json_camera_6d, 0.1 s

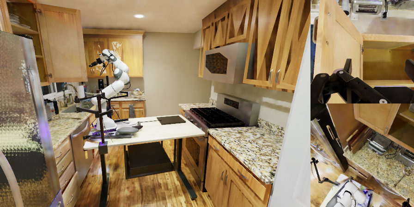R -816 -461 1783, -85 52 -5, 19 23 -95, 81. Camera 663, 0 -97 -24
{"arm": {"position": [-0.816, -0.461, 1.783], "rotation": [0.490, 0.821, 0.294, 0.193, 0.226, -0.955], "gripper": 0.081}}

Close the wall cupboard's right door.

{"arm": {"position": [-0.839, -0.475, 1.832], "rotation": [0.488, 0.820, 0.300, 0.196, 0.232, -0.953], "gripper": 0.081}}
